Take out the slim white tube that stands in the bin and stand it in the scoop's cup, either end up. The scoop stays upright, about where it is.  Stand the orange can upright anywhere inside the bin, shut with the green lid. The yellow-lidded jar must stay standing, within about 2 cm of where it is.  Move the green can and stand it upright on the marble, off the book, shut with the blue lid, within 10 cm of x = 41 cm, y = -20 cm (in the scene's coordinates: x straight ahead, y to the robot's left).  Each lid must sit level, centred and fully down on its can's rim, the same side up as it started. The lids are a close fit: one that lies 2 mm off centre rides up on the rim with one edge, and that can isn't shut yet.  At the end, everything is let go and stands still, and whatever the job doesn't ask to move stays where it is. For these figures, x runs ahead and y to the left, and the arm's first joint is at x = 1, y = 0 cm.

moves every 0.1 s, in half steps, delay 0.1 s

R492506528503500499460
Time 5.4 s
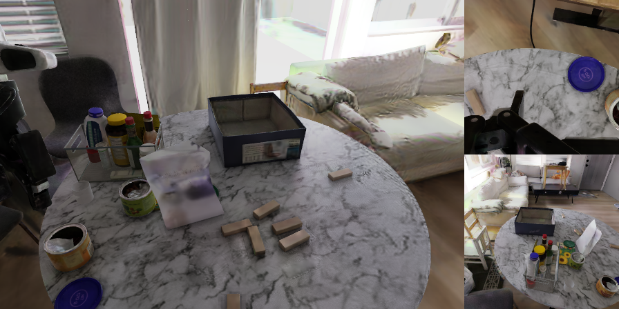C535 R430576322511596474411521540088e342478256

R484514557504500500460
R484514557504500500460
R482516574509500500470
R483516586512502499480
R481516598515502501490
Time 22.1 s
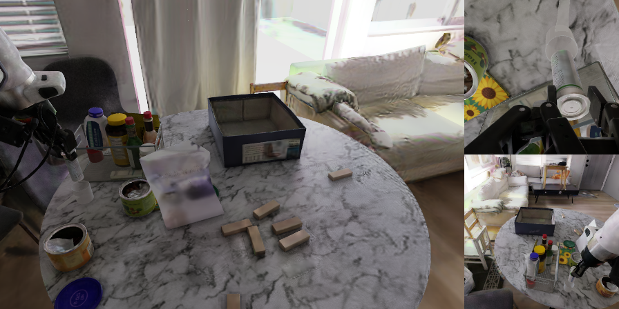C535 R399608400512597522410501543033e367476298

R504504505506506501490
R504506502504504500490
R502506501
hold
hold
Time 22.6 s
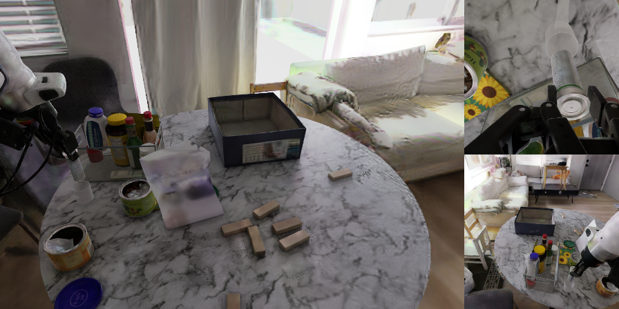C535 R399609401512596524410500545033e367476298

hold
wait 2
R498508499
R494518499
R494530499
R496542500
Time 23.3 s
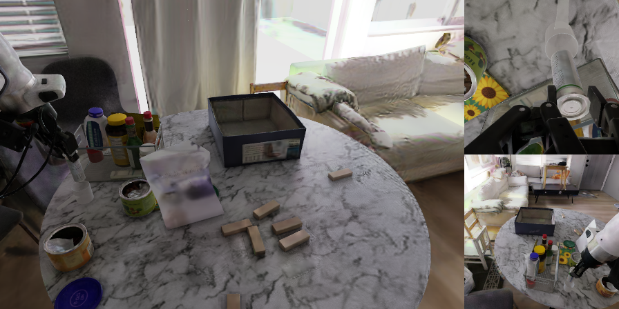C535 R399610401512596525410500545033e368477299

R500550500
R502554501
R504542502
R502538501
R502532501
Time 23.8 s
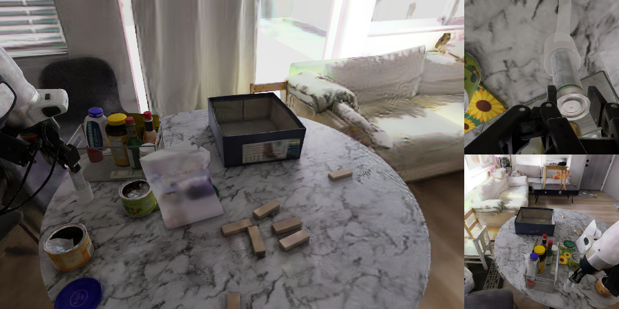C535 R398618400512596524410500544033e371479304

R501526503
R501524503
R498516504
R497516505
R499516506
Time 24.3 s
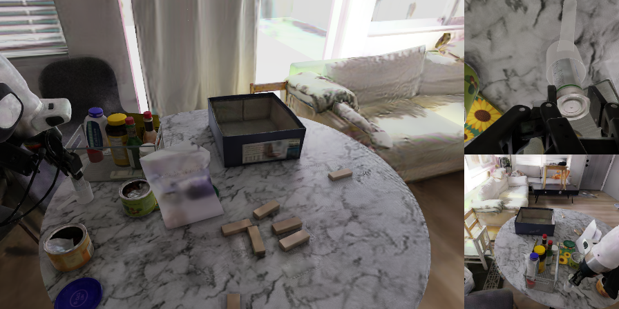C535 R399623399512596525410500545033e374480308

R499518506
R501518507
R500514509
R500508509
R501502512
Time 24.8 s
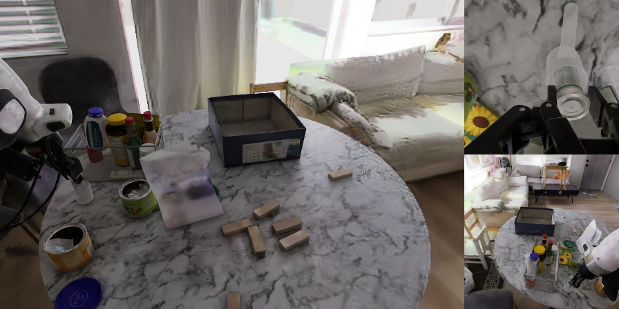C535 R398626399512596525411499545033e375481310

R501500512
R501500512
R502500510
R503500508
R502502505
